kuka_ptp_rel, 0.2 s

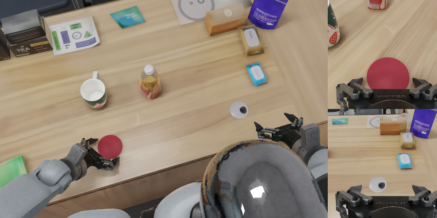R joints -105 -18 -3 142 74 28 44, 298 -285 162, 74 10 -67, 11 -99 -3, 102. L joints 43 -10 49 -107 -51 5 6, 342 246 2, 41 -49 -77, -77 -64 0, 101. Camera -23 119 1288, 34 -7 -94, -19 -98 0

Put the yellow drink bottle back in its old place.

R: GRIP(101.8)
L: PTP_REL {A1 -0.02, A2 -0.04, A3 -0.04, A4 0.03, A5 -0.02, A6 0.12, A7 0.12}
L: GRIP(101.8)
